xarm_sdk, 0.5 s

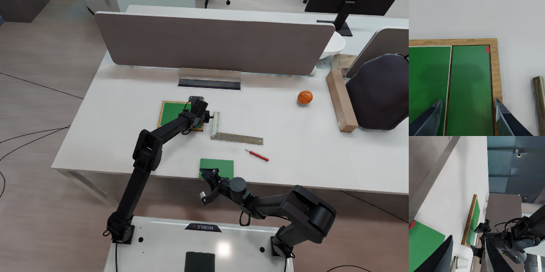R 240 11 96, 55 80 -24, 13 20 97, 39. L 588 73 29, 70 3 -72, 3 -100 -1, 62. Camera -101 -7 934, 53 3 -85, 7 -100 1
right.set_servo_cartesian([240.0, 10.6, 95.9, 104.0, 0.2, 145.3])
right.set_gripper_position(379)
left.set_servo_cartesian([588.0, 72.6, 29.0, -179.0, -44.3, 0.9])
left.set_gripper_position(594)

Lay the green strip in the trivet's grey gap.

right.set_gripper_position(389)
left.set_servo_cartesian([557.3, 71.5, 89.8, -179.4, -45.0, 1.2])
left.set_gripper_position(698)
